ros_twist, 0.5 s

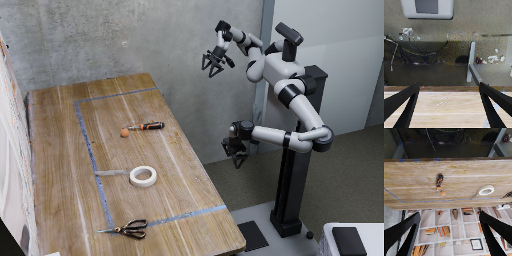R 319 -243 301, 55 4 -83, -3 100 4, 89. L 356 189 87, 2 1 -100, -1 100 1, 89. Base. Camera 992 1500 1247, -27 -78 -56, -95 32 0

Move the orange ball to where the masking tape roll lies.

right_twist: {linear: {x: 0.000, y: 0.000, z: 0.000}, angular: {x: 0.00, y: 0.00, z: 0.00}}
right_gripper: {position: 0.089}
left_twist: {linear: {x: 0.000, y: 0.000, z: 0.000}, angular: {x: 0.00, y: 0.00, z: 0.00}}
left_gripper: {position: 0.089}
cmd_vel: {linear: {x: 0.048, y: 0.013}, angular: {z: 0.000}}
